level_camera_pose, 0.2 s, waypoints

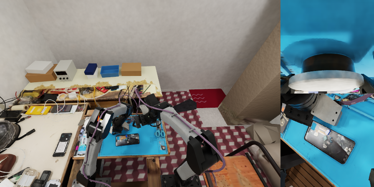R -7 696 409, -54 83 12, 76 42 50, 89. L -204 859 454, -52 85 -12, 14 -5 -99, 67. Camera 888, -1 72 69, 100 1 0
R498674352446583512576542550089 L449715363448585488514495401067

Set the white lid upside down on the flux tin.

L449715363448585488514495401064
